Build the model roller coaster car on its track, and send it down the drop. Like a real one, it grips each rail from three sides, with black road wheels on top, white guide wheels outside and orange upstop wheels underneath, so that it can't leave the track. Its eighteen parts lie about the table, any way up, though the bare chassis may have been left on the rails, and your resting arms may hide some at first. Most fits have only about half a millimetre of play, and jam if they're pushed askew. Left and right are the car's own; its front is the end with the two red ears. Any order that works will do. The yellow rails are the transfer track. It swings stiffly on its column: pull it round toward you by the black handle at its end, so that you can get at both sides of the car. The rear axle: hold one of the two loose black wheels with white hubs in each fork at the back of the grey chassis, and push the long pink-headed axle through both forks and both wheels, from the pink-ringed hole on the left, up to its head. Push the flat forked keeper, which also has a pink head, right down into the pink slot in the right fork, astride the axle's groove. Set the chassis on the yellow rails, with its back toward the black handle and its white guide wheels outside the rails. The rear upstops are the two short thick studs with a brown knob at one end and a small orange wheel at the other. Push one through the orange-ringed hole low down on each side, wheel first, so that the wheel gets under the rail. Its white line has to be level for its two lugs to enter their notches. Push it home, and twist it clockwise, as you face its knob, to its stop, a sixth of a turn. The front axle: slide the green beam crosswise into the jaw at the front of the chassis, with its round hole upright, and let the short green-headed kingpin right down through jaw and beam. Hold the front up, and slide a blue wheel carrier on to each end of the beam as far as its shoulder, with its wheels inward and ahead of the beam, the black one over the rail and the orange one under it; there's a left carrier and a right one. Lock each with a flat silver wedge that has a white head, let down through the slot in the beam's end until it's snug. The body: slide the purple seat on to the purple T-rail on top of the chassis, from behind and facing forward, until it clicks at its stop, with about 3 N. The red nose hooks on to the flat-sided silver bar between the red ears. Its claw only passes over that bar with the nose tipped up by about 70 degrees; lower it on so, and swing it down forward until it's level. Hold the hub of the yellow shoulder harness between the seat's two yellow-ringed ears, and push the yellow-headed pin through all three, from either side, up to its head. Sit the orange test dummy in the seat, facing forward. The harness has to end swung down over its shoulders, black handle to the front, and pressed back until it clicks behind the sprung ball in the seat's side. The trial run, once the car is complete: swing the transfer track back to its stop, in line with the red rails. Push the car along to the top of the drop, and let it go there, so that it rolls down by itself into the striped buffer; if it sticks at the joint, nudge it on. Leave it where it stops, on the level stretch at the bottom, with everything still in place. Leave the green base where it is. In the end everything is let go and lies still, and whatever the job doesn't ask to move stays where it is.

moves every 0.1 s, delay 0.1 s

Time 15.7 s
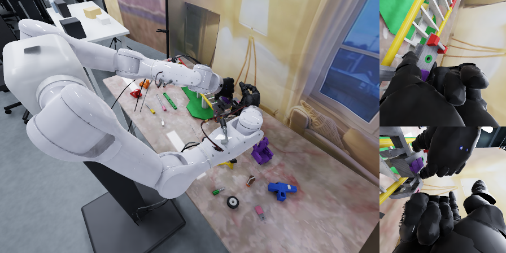C548 R558619412463453580447440440048e485626312 L539645429490597523591499542038e436600425

L498512501
L498511501
L498509501
L499509500
L499510501
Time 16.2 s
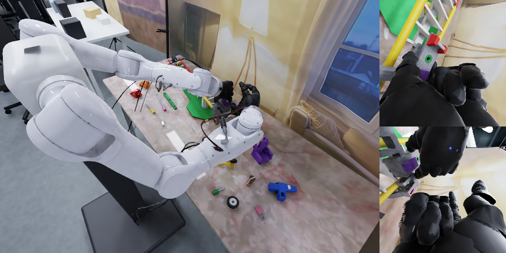C548 R558619412463453580447440440047e485626312 L539649429490597523591499542038e436602424

L498508501
L498505501
L499502501
L499502501
L499502501
L499502501
L499502501
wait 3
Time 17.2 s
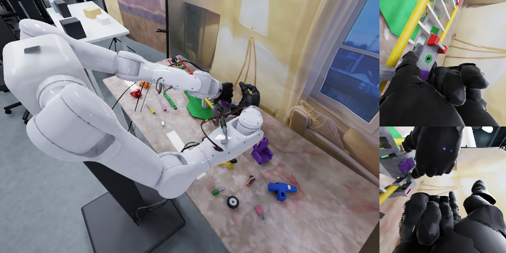C548 R558619412463453580447440440047e485626312 L539651429490597523591500542038e436602424

hold
L500500500500499500514
L500500500500499500514
L500500500500500500507
hold
hold
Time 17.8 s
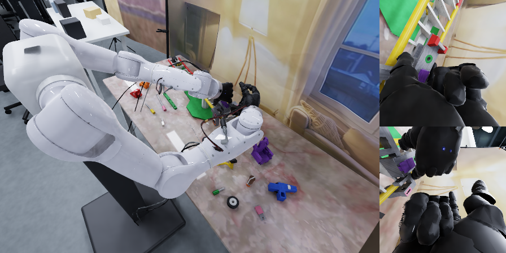C548 R558619412463453580447440440047e485626312 L539651429490597523591499542047e436602424

hold
L500492498500500500505
L501484496500500500505
L504473494500500499505
L505467492
L504477493
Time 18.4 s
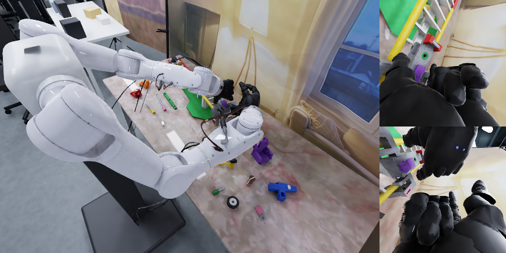C548 R558619412463453580447440440047e485626312 L539645428489597524591500543053e437600424

L503490497
hold
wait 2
R502503491495498494494 L500487500498501494500
R503505483490497489494 L500475500497503488500
R505505479488497486500 L500470500497504486500
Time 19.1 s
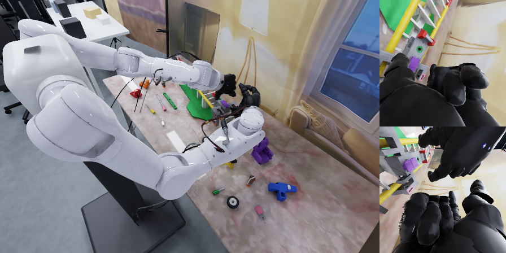C548 R558620410460459582445440442043e486625310 L540637426496597522591495541054e436599426

R503505480488496485500 L499470499496504486500
R503508480487496485500 L499482499498503491500
R503509480487496486500 L499495500
R502514480488496486500
R503519479488496486500
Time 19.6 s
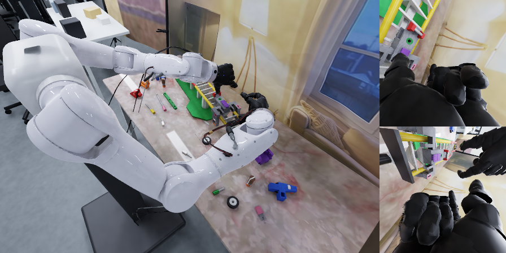C548 R560624399448489585433445451041e490620300 L540628426511598519591482537054e431601434

R502528481488497488500
R501533483489497489500
R500530487492497491500
R501531487492498492500
R501535486492498492500
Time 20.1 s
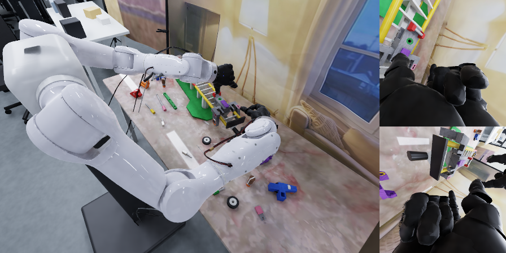C548 R562636391444515581424452456041e491618294 L540628426512598519591482537054e431601434

R501538485491498492500
R500525490494499496500
R500523491495498495500
R501530488493498492500
R501537485491498492500
